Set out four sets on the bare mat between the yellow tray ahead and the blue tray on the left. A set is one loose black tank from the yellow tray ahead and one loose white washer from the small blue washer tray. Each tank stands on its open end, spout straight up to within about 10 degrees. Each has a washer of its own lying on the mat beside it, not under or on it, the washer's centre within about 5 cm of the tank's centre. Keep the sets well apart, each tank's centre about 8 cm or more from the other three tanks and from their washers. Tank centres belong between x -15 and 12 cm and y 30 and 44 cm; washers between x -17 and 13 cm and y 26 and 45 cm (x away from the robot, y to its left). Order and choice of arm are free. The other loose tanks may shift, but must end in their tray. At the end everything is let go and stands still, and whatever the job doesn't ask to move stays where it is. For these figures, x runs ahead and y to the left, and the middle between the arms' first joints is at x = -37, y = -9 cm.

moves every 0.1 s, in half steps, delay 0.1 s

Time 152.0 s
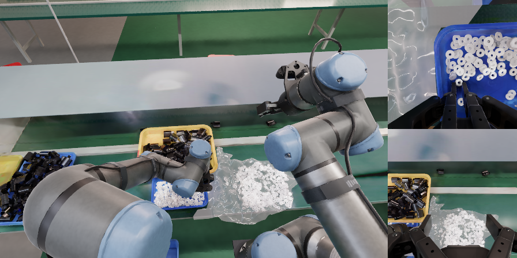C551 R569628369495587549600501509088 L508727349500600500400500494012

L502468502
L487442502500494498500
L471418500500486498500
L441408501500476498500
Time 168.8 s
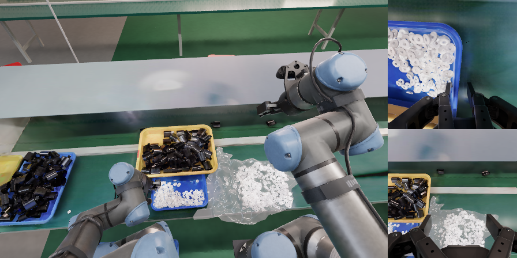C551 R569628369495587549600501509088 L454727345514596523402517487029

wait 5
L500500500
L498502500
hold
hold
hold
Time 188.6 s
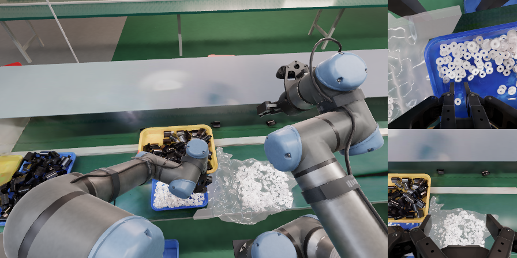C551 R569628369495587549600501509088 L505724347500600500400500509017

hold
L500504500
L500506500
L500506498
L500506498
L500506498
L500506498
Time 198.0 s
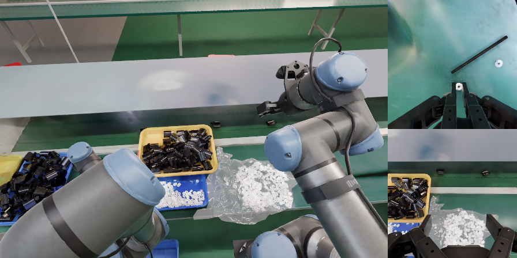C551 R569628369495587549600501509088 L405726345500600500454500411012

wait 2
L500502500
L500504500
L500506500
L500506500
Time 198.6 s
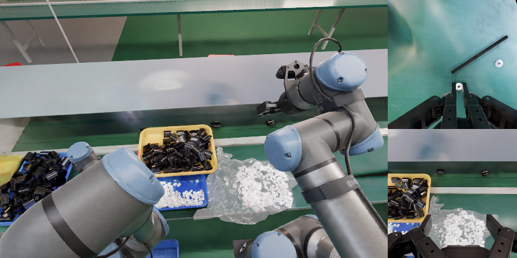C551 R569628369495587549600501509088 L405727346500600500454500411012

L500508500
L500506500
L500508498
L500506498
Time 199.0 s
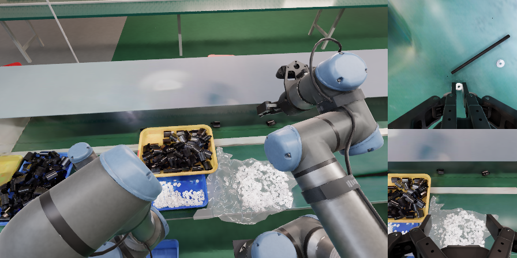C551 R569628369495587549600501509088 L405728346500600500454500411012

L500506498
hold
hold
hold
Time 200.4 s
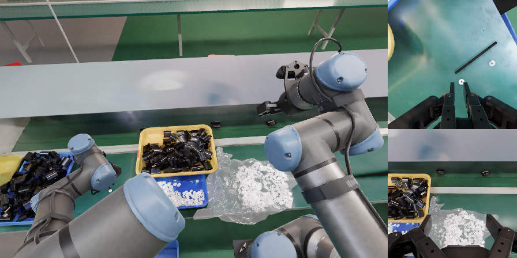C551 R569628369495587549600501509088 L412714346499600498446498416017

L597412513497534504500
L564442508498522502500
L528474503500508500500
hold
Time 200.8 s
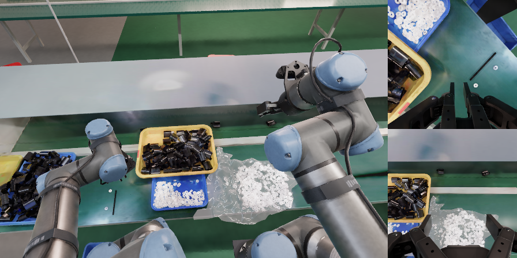C551 R569628369495587549600501509088 L426702348497600497432496427017

hold
hold
hold
L514502503500506500500
L547508509500520500500
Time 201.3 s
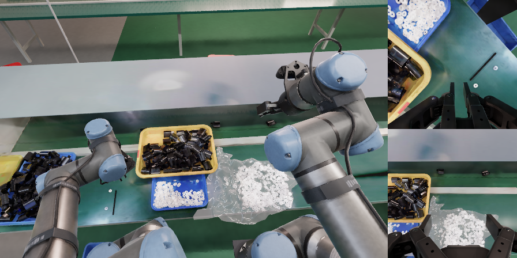C551 R569628369495587549600501509088 L427702348498600497432496426017

L597518515502538498500
L642530514502556498500
L673538501503568496500
L689540482500574498500
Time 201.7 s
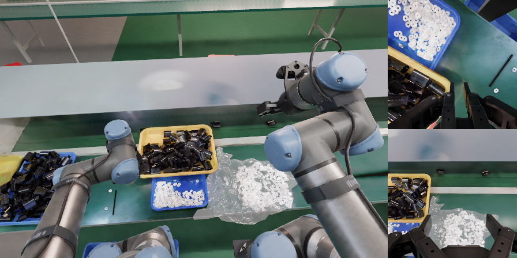C551 R569628369495587549600501509088 L444705350498600499416497445017

L687538461501572496500
L667534447501564496500
L631528446501552496500
L583520459500534498500
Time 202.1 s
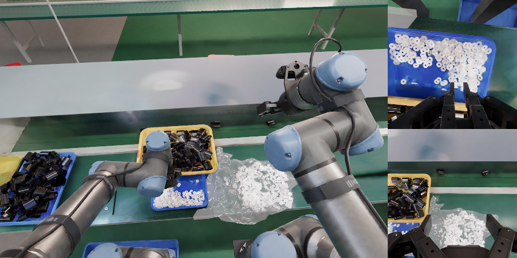C551 R569628369495587549600501509088 L476711344500600500401500485017

L538510481500516500500
L509504494
hold
hold
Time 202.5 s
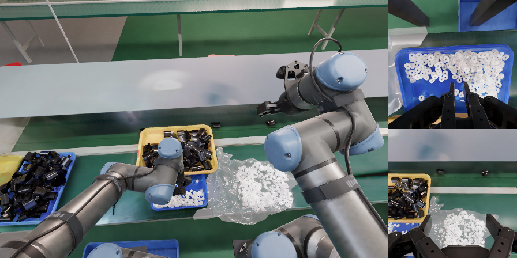C551 R569628369495587549600501509088 L484713340500600500400500496017

hold
L511510508
L538534524
L564558537
L561556532
L533532517
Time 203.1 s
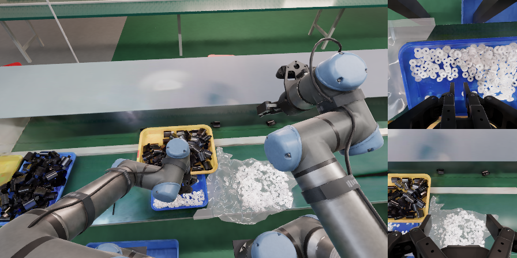C551 R569628369495587549600501509088 L491720344500600500400500496017

L509508506
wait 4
L500506500
L500510500
L500510500
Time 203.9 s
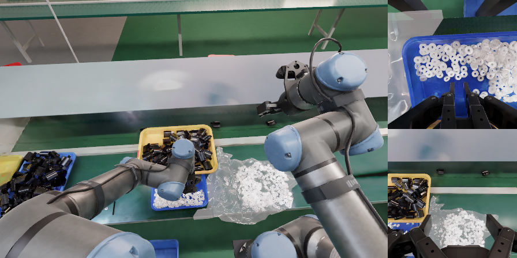C551 R569628369495587549600501509088 L494722345500600500400500496017

L500510498
L500510498
L500508498
L500506500
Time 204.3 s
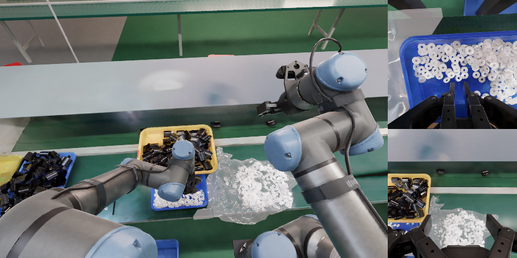C551 R569628369495587549600501509088 L494724346500600500400500496017

L498508498
L498508498
L498508498
L500506500
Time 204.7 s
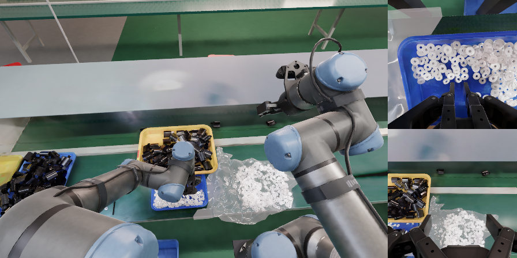C551 R569628369495587549600501509088 L494725345500600500400500496017

L500508500
L500506500
L500506498
L500506498
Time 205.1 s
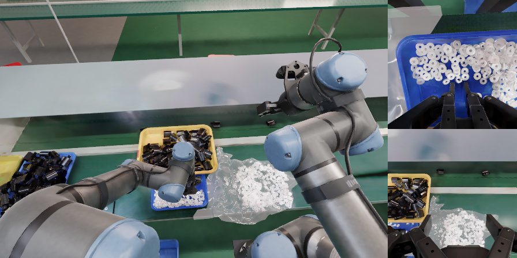C551 R569628369495587549600501509088 L494726346500600500400500496017

L498508498
L498508498
L498508498
L500506500
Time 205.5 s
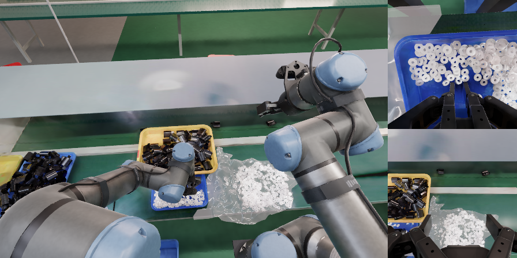C551 R569628369495587549600501509088 L494727345500600500400500496017

L500506500
L500506500
L500504500
hold
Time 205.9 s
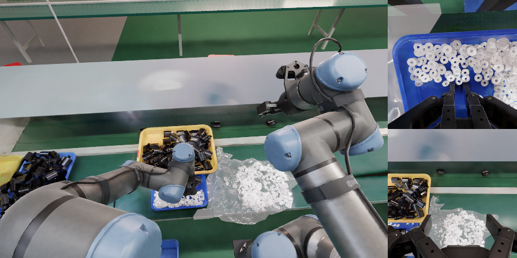C551 R569628369495587549600501509088 L494728346500600500400500496017

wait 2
L501502496
L501502494
L501502494
L501502496
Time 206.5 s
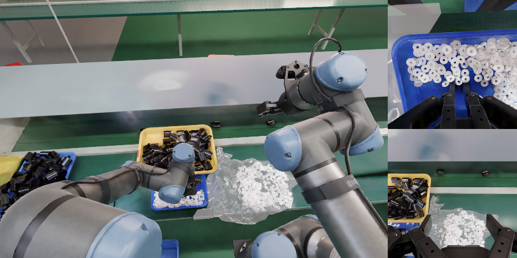C551 R569628369495587549600501509088 L493728346500600500400500496016

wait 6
L501502496498500500494
L501502496498500500494
L501502496498500500495
hold
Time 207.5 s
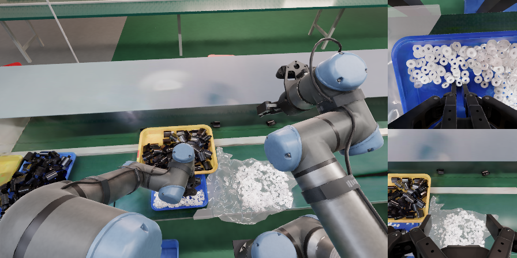C551 R569628369495587549600501509088 L493728345500600500400500496012

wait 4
L500500500
L502498502
L501498504
L501498506
L499500506
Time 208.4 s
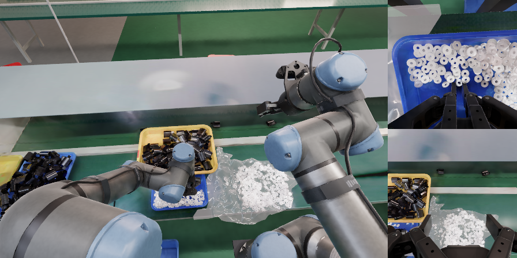C551 R569628369495587549600501509088 L494728345500600499400500496012

L499498506
L501498506
L501498506
L501500506
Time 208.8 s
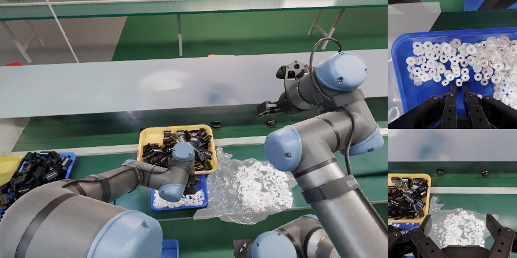C551 R569628369495587549600501509088 L493728346500600499400500496012

L501500506
L500500508
L501498506
hold
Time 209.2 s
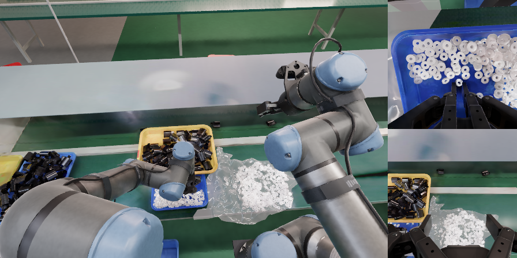C551 R569628369495587549600501509088 L493728347500600499400500496012

hold
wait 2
L500500502502500500505
L500500500502500500505
L500500498500500500505
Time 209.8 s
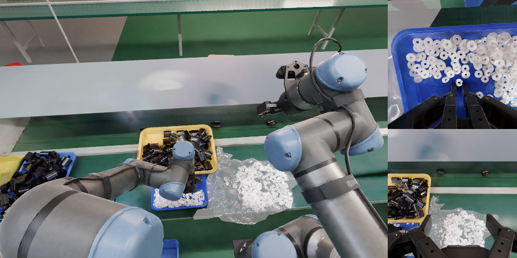C551 R569628369495587549600501509088 L493728348500600500400500496014

L499500494
L499500494
L499500496
L499502494
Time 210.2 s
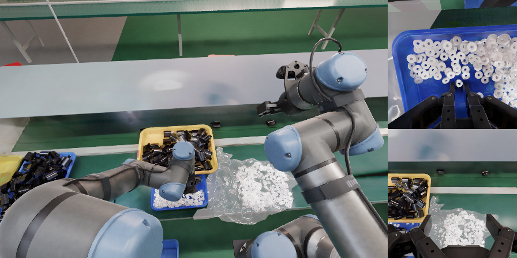C551 R569628369495587549600501509088 L494728347500600500400500496017

L499502494
L501502496
hold
hold
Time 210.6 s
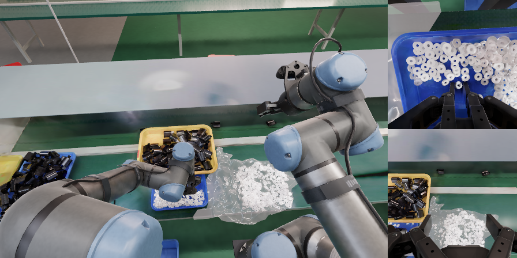C551 R569628369495587549600501509088 L493728346500600499400500496017

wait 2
L500500500500500500494
L500500500500500500494
L500500500500500500494
hold
L500498502
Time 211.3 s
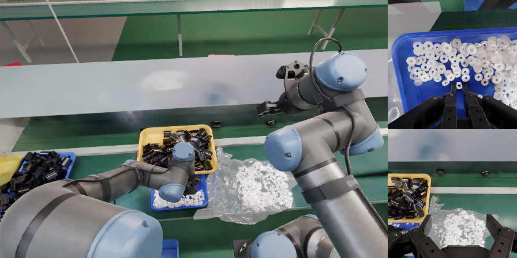C551 R569628369495587549600501509088 L494728346500600500400500496012

L499498506
L498490508
L500484508
L501458504
L499438504
L485412501502492498500
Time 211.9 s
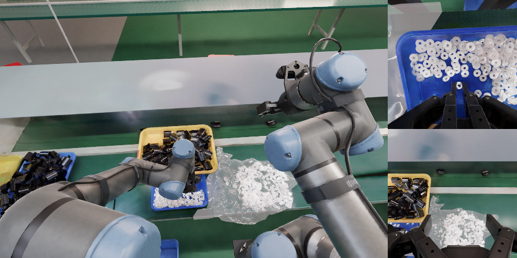C551 R569628369495587549600501509088 L493724347500600499400500496012

L472404499501486496500
L440402492502474492500
L418408490500468490500
L400412489502464490500
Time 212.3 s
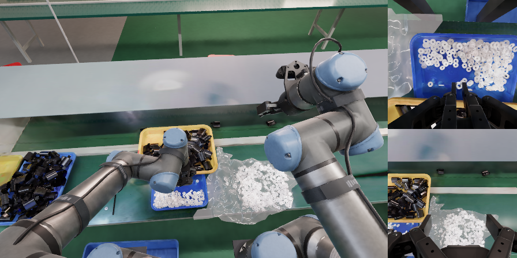C551 R569628369495587549600501509088 L487707346503600500401503485012

L400412489500464490500
L400412489502464490500
L400412489500464490500
L436444492501478494500
